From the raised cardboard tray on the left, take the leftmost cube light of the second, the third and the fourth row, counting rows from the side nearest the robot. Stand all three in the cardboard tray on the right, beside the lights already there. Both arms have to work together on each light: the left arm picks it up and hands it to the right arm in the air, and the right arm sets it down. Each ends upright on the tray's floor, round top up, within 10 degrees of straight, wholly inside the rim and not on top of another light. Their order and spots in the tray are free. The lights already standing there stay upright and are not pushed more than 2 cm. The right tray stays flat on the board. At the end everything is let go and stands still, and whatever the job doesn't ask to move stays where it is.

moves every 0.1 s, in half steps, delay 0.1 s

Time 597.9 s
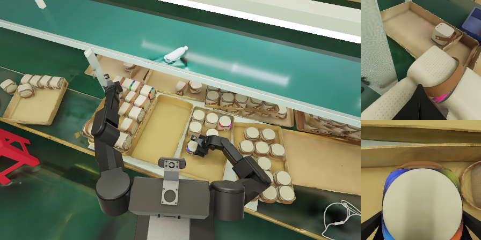C560 R524806375449584516529500596084e600755312 L391772477482554582593483532000e402722364

L495518492
L495518490
R502502502500500500517 L493518490
R502502502500500500517 L495518492
R502502502500500498516 L495520492
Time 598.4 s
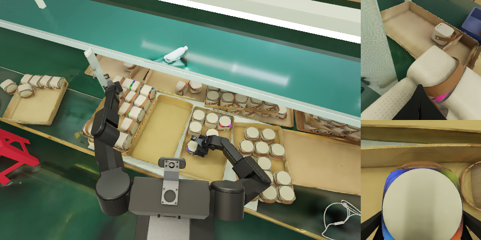C560 R524806375448584516529500596096e600755312 L391772477482554582593483532000e402722364

L493518490
L493518490
L497518492
L495518492
R500488498 L493520488
R502478496 L489524487494498500500
R506454496 L485528483492500499500
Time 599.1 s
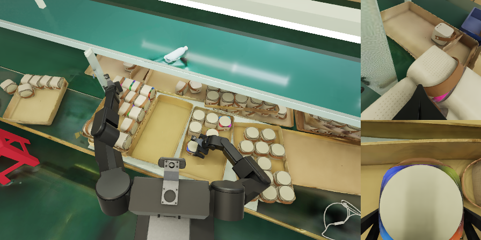C560 R524807375450585515529500596099e601754312 L391772477482554583593483531000e402722364

R504428498 L480534477488500499500
R510416505504500504500 L476536472484500499500
R513414507506500504500 L471538466482502501500
R501428508506498506500 L469538464478504504500
R489440509505496508500 L469538462474506504500
